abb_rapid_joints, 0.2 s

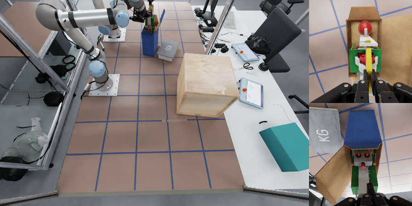R joints 100 -107 107 -109 -55 121, 380 -21 412, 16 62 -77, -97 25 0, 0. L joints -104 -90 -75 -105 89 -89, 428 121 446, 1 -1 -100, 97 -26 1, 8. Camera 421 -1124 993, 3 49 -87, 100 -3 2
T_ROB_R: MoveAbsJ [99.7,-107.3,107.0,-108.7,-54.9,120.9], vmax, fine, tool0;
T_ROB_R: g_MoveTo 0.0;
T_ROB_L: MoveAbsJ [-104.2,-89.9,-74.6,-104.7,89.3,-89.1], vmax, fine, tool0;
T_ROB_L: g_MoveTo 8.3;

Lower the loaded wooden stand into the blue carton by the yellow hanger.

T_ROB_L: MoveAbsJ [-104.2,-89.1,-78.8,-101.2,89.3,-89.1], vmax, fine, tool0;
T_ROB_L: g_MoveTo 0.3;
